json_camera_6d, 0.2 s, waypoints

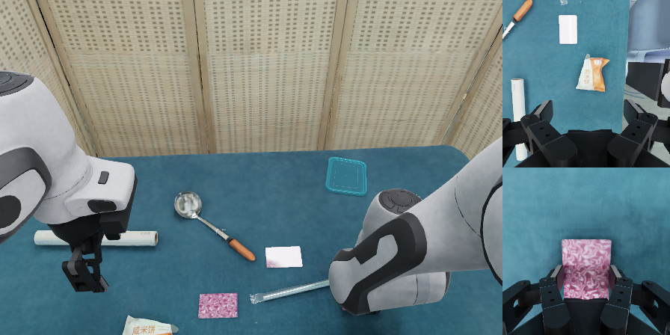R 243 283 851, 1 70 71, 4 71 -70, 53. L -227 147 607, 7 70 71, 4 71 -70, 85. Camera 835, -1 -70 -71
{"right": {"position": [0.243, 0.283, 0.851], "rotation": [0.999, -0.030, 0.021, 0.036, 0.713, -0.701], "gripper": 0.053}, "left": {"position": [-0.227, 0.147, 0.607], "rotation": [0.997, -0.076, -0.021, 0.040, 0.711, -0.702], "gripper": 0.085}}

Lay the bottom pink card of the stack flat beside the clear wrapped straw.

{"right": {"position": [0.243, 0.285, 0.856], "rotation": [0.999, -0.034, 0.022, 0.039, 0.714, -0.699], "gripper": 0.043}, "left": {"position": [-0.235, 0.148, 0.605], "rotation": [0.999, -0.051, 0.007, 0.041, 0.712, -0.701], "gripper": 0.085}}
